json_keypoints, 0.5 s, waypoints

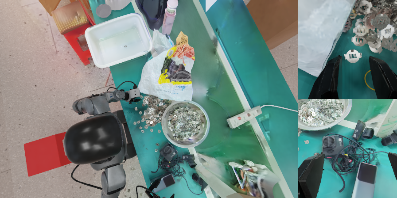R 166 -277 213, 74 32 -59, 40 -92 -1, 80. L 165 188 15, 70 -10 -71, -12 -99 2, 31. Camera 173 9 875, 5 17 -98, 96 -29 0
{"right": {"points": [77.0, -315.6, 283.6, 145.8, -231.1, 212.8, 185.4, -322.7, 212.2]}, "left": {"points": [81.3, 199.7, 100.6, 161.7, 162.0, 16.0, 168.0, 213.0, 14.8]}}

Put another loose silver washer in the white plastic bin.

{"right": {"points": [77.0, -315.5, 283.7, 145.9, -231.1, 212.9, 185.4, -322.7, 212.3]}, "left": {"points": [81.4, 201.4, 91.7, 163.5, 179.3, 6.4, 166.0, 199.1, 6.1]}}
